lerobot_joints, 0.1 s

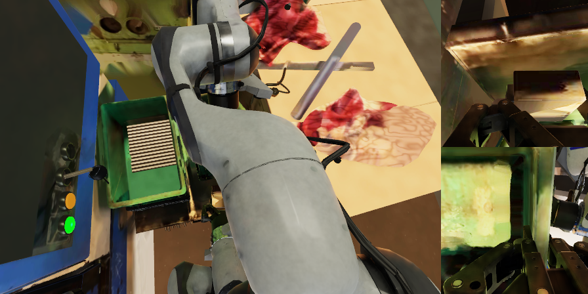R joints -6 29 -54 -93 21 74 -97, 330 -569 269, -30 49 -82, -42 71 57, 12. L joints -62 40 3 -120 28 202 -19, 284 -429 43, 17 -61 -77, 96 28 -1, 66. Camera 347 -365 857, -1 -30 -95, -96 -28 10
{"right_j1.pos": -6.0, "right_j2.pos": 29.3, "right_j3.pos": -54.0, "right_j4.pos": -92.8, "right_j5.pos": 21.1, "right_j6.pos": 74.4, "right_j7.pos": -96.7, "right_grip.pos": 14, "left_j1.pos": -61.6, "left_j2.pos": 40.3, "left_j3.pos": 2.8, "left_j4.pos": -120.4, "left_j5.pos": 28.4, "left_j6.pos": 201.9, "left_j7.pos": -18.7, "left_grip.pos": 75}

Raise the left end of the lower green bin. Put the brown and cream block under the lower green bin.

{"right_j1.pos": -10.4, "right_j2.pos": 33.8, "right_j3.pos": -52.0, "right_j4.pos": -85.3, "right_j5.pos": 23.3, "right_j6.pos": 68.2, "right_j7.pos": -96.9, "right_grip.pos": 0, "left_j1.pos": -60.9, "left_j2.pos": 41.4, "left_j3.pos": 1.0, "left_j4.pos": -117.0, "left_j5.pos": 29.5, "left_j6.pos": 199.1, "left_j7.pos": -18.5, "left_grip.pos": 29}
